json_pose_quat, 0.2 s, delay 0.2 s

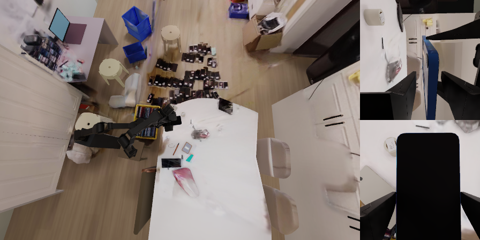R 335 -485 147, 17 -34 -93, -91 -41 -2, 71. L 311 -437 137, 41 -91 1, -1 1 100, 30. Camera 110 -617 1182, 24 6 -97, 28 -96 1
{"right": {"position": [0.335, -0.485, 0.147], "rotation": [0.096, 0.823, -0.534, 0.167], "gripper": 0.071}, "left": {"position": [0.311, -0.437, 0.137], "rotation": [0.695, 0.688, 0.144, 0.153], "gripper": 0.030}}

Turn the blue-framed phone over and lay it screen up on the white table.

{"right": {"gripper": 0.062}, "left": {"position": [0.306, -0.427, 0.135], "rotation": [0.694, 0.690, 0.144, 0.151]}}
